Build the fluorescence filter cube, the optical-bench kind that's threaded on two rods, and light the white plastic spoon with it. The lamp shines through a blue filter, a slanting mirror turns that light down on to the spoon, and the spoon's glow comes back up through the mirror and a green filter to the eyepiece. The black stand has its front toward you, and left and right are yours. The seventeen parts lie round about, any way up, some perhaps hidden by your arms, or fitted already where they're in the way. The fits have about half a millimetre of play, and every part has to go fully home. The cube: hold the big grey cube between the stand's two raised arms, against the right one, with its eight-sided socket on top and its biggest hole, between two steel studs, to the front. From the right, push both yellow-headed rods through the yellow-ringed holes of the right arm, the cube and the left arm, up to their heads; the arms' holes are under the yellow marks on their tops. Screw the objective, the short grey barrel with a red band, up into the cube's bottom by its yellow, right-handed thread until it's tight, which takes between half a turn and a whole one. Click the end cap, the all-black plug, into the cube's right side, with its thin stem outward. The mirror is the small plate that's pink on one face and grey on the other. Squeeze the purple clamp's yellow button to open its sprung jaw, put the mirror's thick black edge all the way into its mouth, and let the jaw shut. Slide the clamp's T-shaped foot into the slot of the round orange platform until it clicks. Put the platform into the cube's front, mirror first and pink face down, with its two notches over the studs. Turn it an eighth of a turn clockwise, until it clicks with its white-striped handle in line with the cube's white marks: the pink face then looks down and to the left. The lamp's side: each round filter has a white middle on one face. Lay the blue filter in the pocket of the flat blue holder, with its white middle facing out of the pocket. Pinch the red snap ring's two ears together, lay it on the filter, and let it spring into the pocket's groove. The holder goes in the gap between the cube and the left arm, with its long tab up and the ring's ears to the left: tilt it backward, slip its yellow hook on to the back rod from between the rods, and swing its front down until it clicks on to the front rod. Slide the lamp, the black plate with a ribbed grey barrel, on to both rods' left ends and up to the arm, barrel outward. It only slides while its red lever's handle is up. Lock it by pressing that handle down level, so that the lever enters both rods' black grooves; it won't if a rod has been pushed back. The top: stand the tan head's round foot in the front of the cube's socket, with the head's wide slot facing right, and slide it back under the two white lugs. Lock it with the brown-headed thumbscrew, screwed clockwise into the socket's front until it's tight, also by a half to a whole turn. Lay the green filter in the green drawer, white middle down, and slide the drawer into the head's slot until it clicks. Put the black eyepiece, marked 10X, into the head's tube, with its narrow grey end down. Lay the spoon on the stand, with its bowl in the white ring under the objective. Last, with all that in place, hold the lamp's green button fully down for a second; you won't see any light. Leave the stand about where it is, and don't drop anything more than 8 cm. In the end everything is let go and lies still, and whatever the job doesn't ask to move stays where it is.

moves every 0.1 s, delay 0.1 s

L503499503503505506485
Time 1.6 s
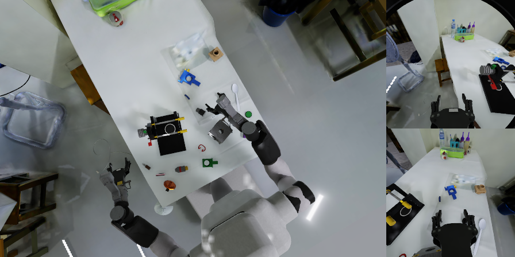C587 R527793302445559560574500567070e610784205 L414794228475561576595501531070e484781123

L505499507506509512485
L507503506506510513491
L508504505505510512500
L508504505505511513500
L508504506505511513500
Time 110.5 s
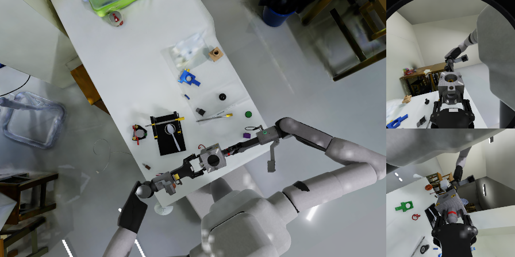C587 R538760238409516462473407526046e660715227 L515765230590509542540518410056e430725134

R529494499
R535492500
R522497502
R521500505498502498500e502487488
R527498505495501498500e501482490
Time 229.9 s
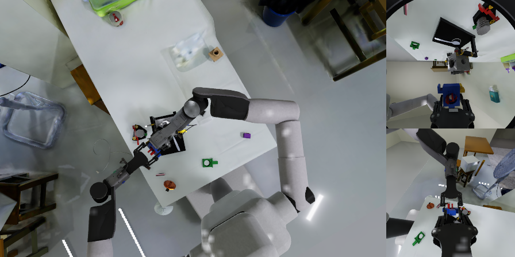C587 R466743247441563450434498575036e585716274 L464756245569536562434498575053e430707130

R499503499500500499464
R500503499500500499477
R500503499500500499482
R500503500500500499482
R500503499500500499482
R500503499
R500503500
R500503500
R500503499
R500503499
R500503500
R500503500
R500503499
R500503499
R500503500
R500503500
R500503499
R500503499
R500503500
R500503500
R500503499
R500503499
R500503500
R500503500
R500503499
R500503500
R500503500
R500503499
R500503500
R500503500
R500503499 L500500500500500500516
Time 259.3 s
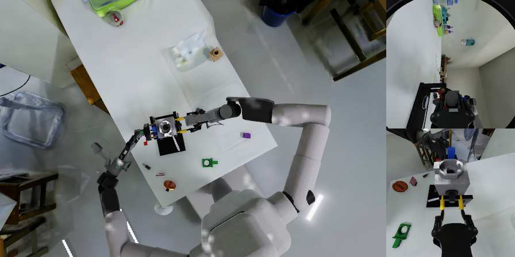C587 R496799273431571486480501598054e615720271 L440789263554501584501400500040e435744146

L504500500
L505500501
L507500501
L507500501
L505500501
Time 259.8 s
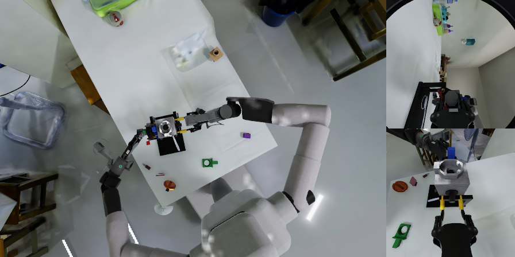C587 R496799273431571486480501598054e615720271 L443789263554501584501400500040e435744145

L503500500e503506496
L502500500e503506497
L502500500
L502500500
L502500500
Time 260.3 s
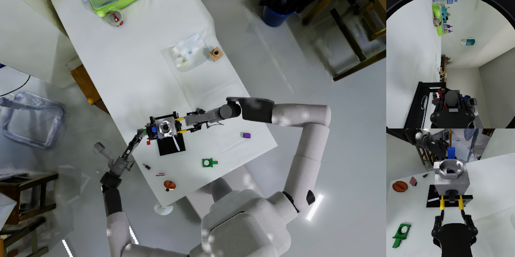C587 R496799273431571486480501598054e614720271 L443789263554501584501400500040e436746144

L502500500
L502500500
L502500500
L502500500
R500500500500498500500 L502500500
R500500500500495500500 L502500500
R499501501500496499500
hold
R499499500501505500500
R500499500501510500500
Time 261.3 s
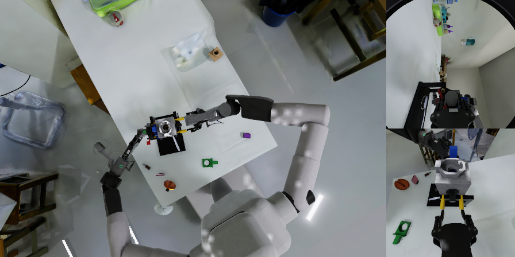C587 R496800273432571484478501597054e614719271 L443789263554501584501400500040e436746144

R501499498500506500500
R501499498
hold
hold
hold
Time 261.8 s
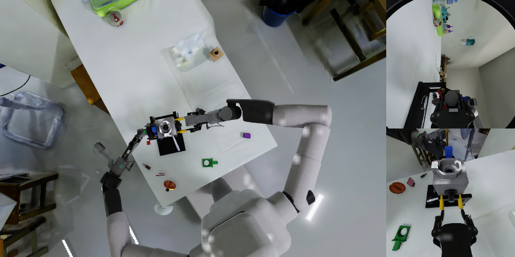C587 R496799273431571489484500599054e616720270 L443789263554501584501400500040e436746144

R499500499
R500500500
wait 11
R513496495501497500500
R527493489502494500500
R527494491502495500500
R517492483503496500500
R511488473504496499500
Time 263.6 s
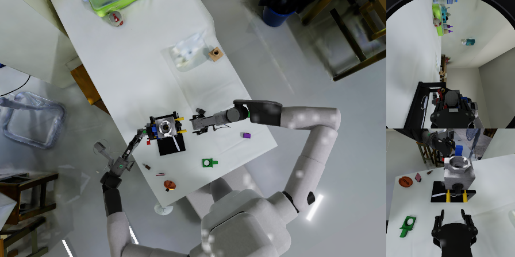C587 R504797269431571486478498597054e623718268 L443789263554501584501400500040e436746144

R509486466504495499500
R506491480502497500500
R506491479503497499500
R507489473505496499500
R506485465505494499500
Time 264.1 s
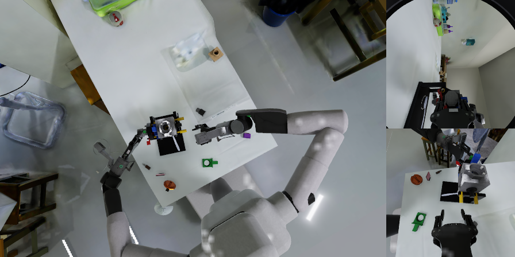C587 R507791256433573486471492595054e627716266 L443789263554501584501400500040e436746144

R505491480503496499500
R497490480506493500460
R492488475510490499460
R492489476508491499460
R486492484509490499478
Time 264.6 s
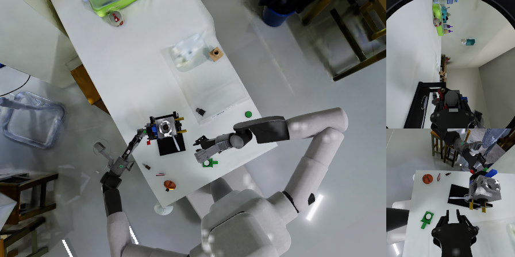C587 R506786243436575485459482590015e624714267 L443789263554501584501400500040e436746144

R480494487512488499493
R475492486513486499500e461495514
R474493487513485498500e459494512
R473493487513485499500
R474494487513486499500
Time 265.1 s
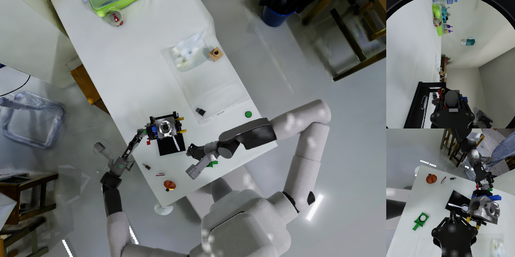C587 R496783236441579487440467572000e608711272 L443789263554501584501400500040e436746144

R475494488513486498500
R474494488514486498500
R474494489514486499500
R474494489514486498500
R472496493514486498500
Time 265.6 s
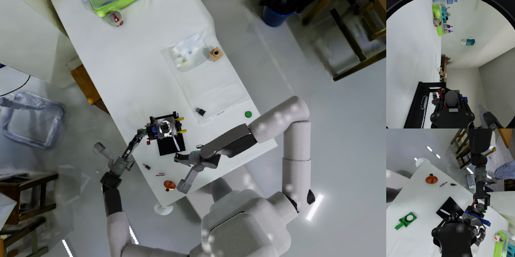C587 R483780229445583491423455546000e587703273 L443789263554501584501400500040e436746144

R469497496514486499500
R469502508511489499500
R469505517510491499500
R473507521509494499500
R475508522507495499500
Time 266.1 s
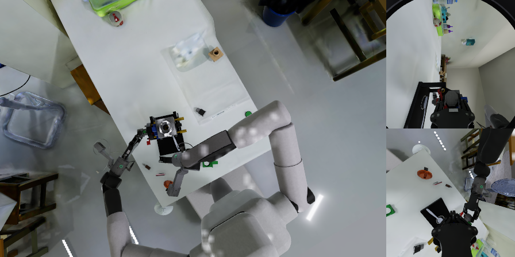C587 R467780231448585496416449519000e569695268 L443789263554501584501400500040e436746144

R475510526505496499500
R477511527505497499500
R485509518503498499500
R489508515502498499500
R489507515503498499500
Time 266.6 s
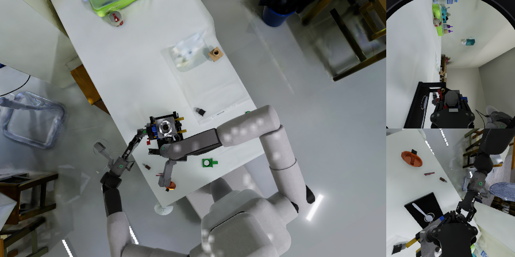C587 R456783240449586498414449508000e561696265 L443789263554501584501400500040e436746144

R489507515503499499500
R491506511e494510500
R494506510501499499500e496511501
R495505506
R495503506501500500500
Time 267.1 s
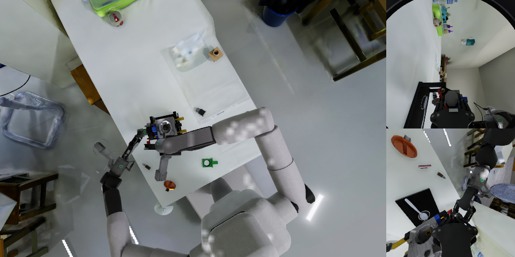C587 R452786246450586499414450504000e558699264 L443789263554501584501400500040e436746144

R495503506
R495504506502499500500
R496504507
R498503505
R500503503e501507502
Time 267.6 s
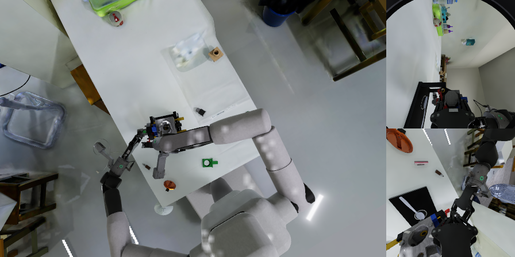C587 R449786248449586500414449502000e556700263 L443789263554501584501400500040e436746144

R502503502e501506502
R501502501
R501501502
R501501502
R501501502
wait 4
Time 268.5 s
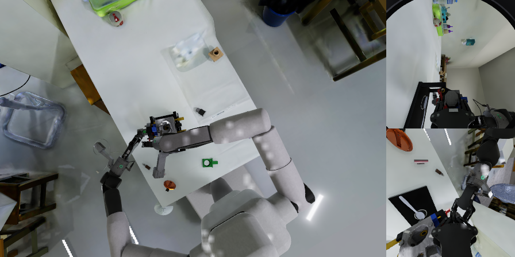C587 R449787248450586500414450502000e556702264 L443789263554501584501400500040e436746144

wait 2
R500503500
R500506500
R501508500
R500508500500500499500
R500508500
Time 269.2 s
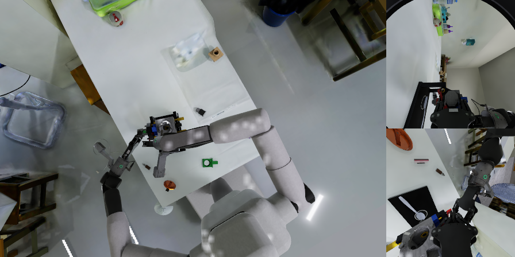C587 R449789249450586501414450502000e556703264 L443789263554501584501400500040e436746144

R500508499
R500507499e499511501
R500508499e500512501
R500508499
R500508500
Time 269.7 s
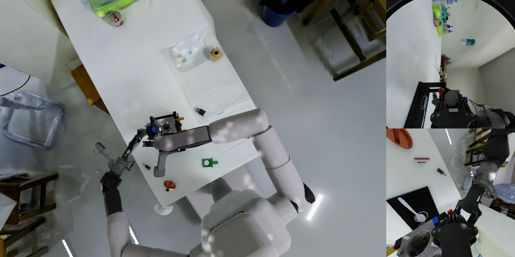C587 R449792249450587501413450502000e556706264 L443789263554501584501400500040e436746144

R500507500
R500508499
R500509499
R500509499
R501509499e500512501
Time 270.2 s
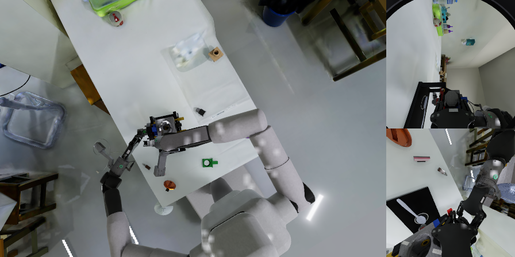C587 R449796249450587501413450503000e555708264 L443789263554501584501400500040e436746144

R500505499e500510501
R502505498
R500500500500500500500
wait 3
L501500500500500500518
L501500500500500500518
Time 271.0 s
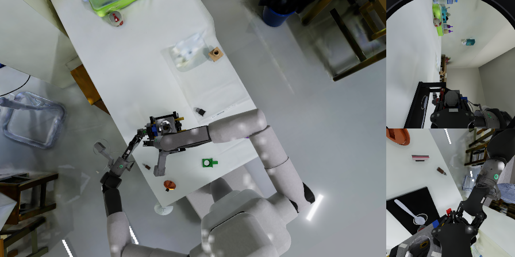C587 R448796249449586501414449502000e556710265 L443789263554501584501400500040e436746144

L501500500500500500516
L497502499
R502485499 L497502499
R504471498501499498500 L498502499
R502459499 L498503499
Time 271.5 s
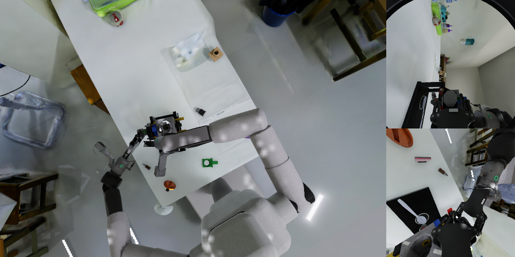C587 R450794248451587501413451502000e556709265 L444788264554500584501400499057e436746144

R499471500e505490502 L498503499
R503473500504498500500e507489502 L498503499
R509470498506497499500 L498503499e503505498
R509461498507496500500 L498503499e503506498
R505472500505497500500 L498502500
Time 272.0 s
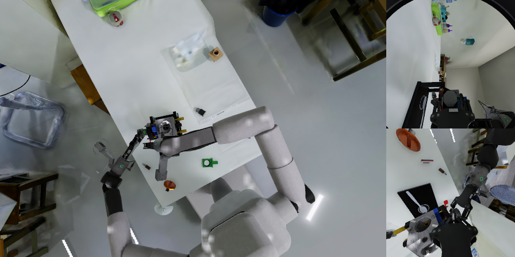C587 R453779248453588504412453496000e560701265 L444788264554500584501400499057e436746144

R510476507507498500500 L498503499
R517475512510498499500 L498503499
R520470516511498498500 L498503499
R512480510507498499500 L498503499
R513489516507499499540 L491503486499500502500
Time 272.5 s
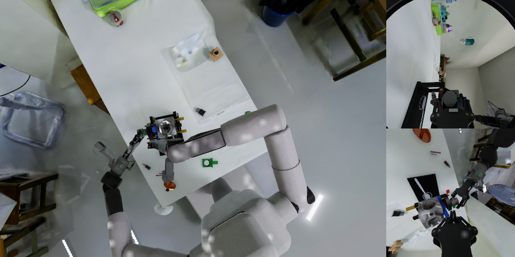C587 R460767252455588514411456486000e565691265 L444788264554500584501400499057e437747143

R520493524509500498540 L483503473498499503500
R523491529511501498538 L477505466497498503500
R514493519507501499519 L486504477
R513497519506501499506 L496505486495498505500
R517500526507501499500 L503504489492498508500
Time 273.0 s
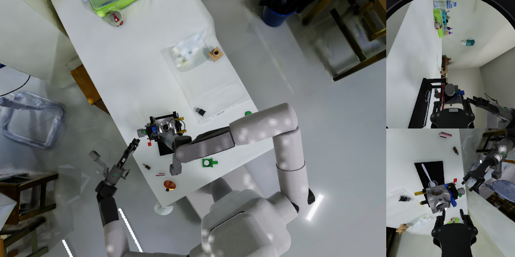C587 R468764262457587526410461481046e572686265 L438788254553504585504400502057e435743136

R522502532508501499500e519499505 L502502486491497509500
R514501520505501499500 L501500491495498506500e501493482
R513503519504501499500 L501501491495498506500e502494483
R515505526506501499500 L501504489493497508500
R519506532506501499500 L501502487492497510500
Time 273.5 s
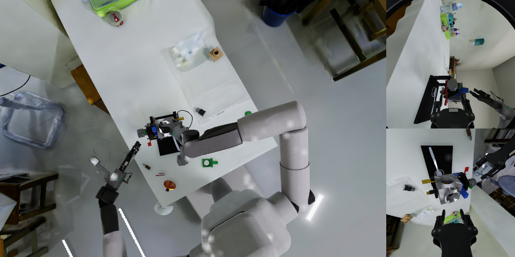C587 R477766274460584536409465478047e578685267 L440789249548521585517402514057e435737126

R512503520504501500500 L501501491494498507500
R512503520504501500500 L501500491494498506471
R514505526505500499500 L501501490493497508471
R518508532505501499500 L501500488492497510481
R511504521503501500500 L501500492495498506500
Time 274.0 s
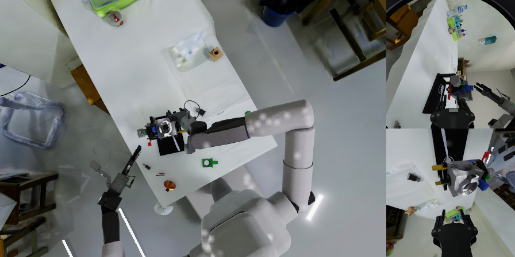C587 R484769287461581544408469477047e584686268 L441790244540538584529408527030e435730118

R512504521503501500500 L500499492495498506500
R514506527504501500500 L500502490492497509500
R519509532505501499500 L501500489492497510500
R511506520503501499500 L501499493496498506500
R512507520502501499500 L500501492495498506500
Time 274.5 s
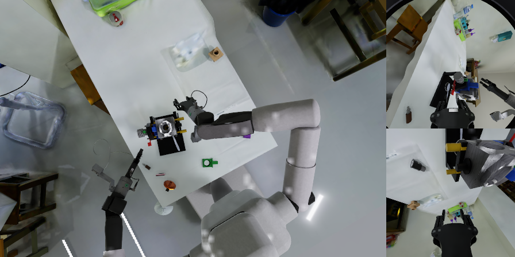C587 R491773299463578550407471476047e589687269 L443790240531551580539416538028e435725114

R514508526503500499500 L499504489492497509500
R519511533504501499500 L501502488492496510500
R512507521e512512504 L501500493495498506500
R513508520502500499500e513514505 L502503493495498506500
R515510524502499500500 L499506490493497508500
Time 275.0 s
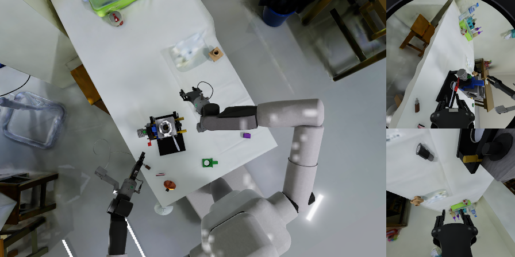C587 R498776311464576555407474474047e594690271 L444792236520563575547427549028e436721111

R519512530503500499500 L503507488492497509500
R514509520 L500504492495498506500
R513509519501500499500e510512503 L502506492495498506500
R516510525502499499500e513516503 L499511489492496509500
R521514530502500499500 L503512488491497509500e500510502
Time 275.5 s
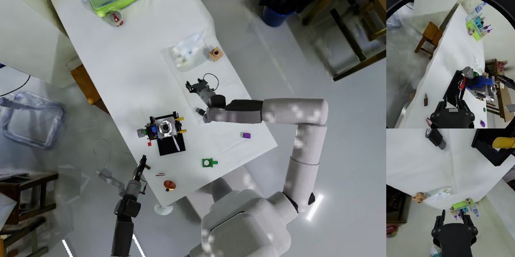C587 R505781322464574557407477471047e599695272 L444795231507573567554440560028e436721111

R513509519 L503508493495499505500e501509501
R515510518502500498500 L503510492495498505500
R517512523503498497500 L500514488492496509500
R523516527503499497500e512517501 L504514488492497509500
R515510518e511516501 L505510492495499505500
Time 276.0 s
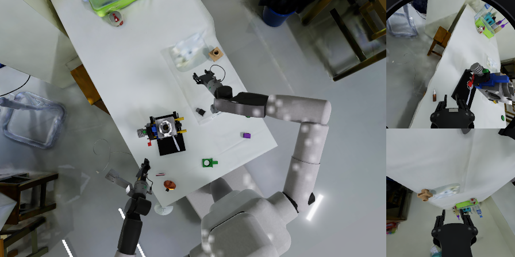C587 R513786334465572560407482468047e603699272 L445800226493581558558456569028e436725113

R516512516500500498500 L504510492494498505500
R518514521502498497500 L501513489492497508500
R524516526503499496500 L505514489492497508500
R516513516501499497500 L503509493495498505500
R515512516501499497500e506513500 L504510493495498505500
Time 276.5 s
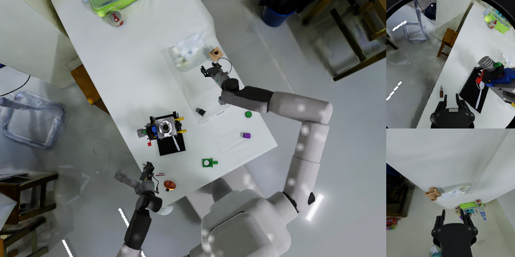C587 R522793344468572562407487466047e606705273 L446805222481586548560471575028e435732117

R519515520503498496500e507516500 L501513489492497508500
R524519521502499497500 L506515488492498508500
R516514513 L504510492495498506500
R514511512501500497500 L504509493495498504500
R512510511501499497500 L501508493495498504500
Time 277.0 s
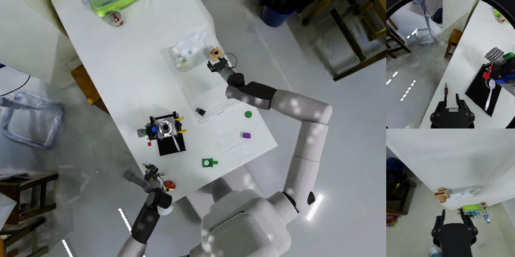C587 R530799352470571563407493463047e608710273 L448809218468587538559487580028e436738123

R511510510501498497500 L501508494496498504500
R509508508e503509500 L500507494496498504500
R507507506501499498500e503510500 L500507495497499503500
R506506505 L500505496498499502500
R505505504 L499505495497499502500e497497507
